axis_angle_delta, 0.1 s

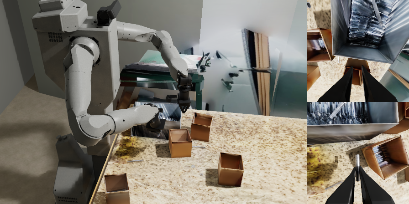R 402 -178 140, 20 34 -92, 97 -18 15, 12. L 531 -12 182, 0 0 -100, -15 99 0, 23. Camera 518 -1598 1321, -9 82 -56, 99 10 0

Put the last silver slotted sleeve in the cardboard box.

right position: 4.2 -0.2 2.3; rotation: -0.44 -0.38 0.81 6.9; gripper: 0.0
left position: 0.1 3.8 0.3; rotation: -0.36 -0.56 0.75 0.5; gripper: 2.4
